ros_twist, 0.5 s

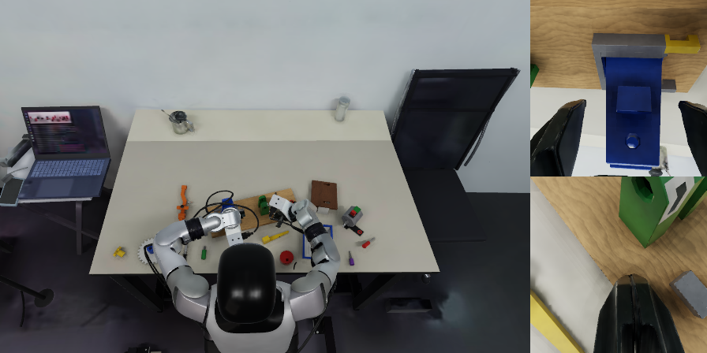R 360 -82 26, 24 53 -81, 92 -38 2, 0. L 330 76 89, 49 9 -86, -23 97 -3, 63. Camera -180 -18 1068, 57 -2 -82, 0 -100 2

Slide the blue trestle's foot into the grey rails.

right_twist: {linear: {x: 0.005, y: 0.002, z: 0.023}, angular: {x: 0.01, y: -0.02, z: 0.02}}
right_gripper: {position: 0.000}
left_twist: {linear: {x: -0.099, y: -0.064, z: -0.003}, angular: {x: 0.07, y: 0.11, z: -0.71}}
left_gripper: {position: 0.040}
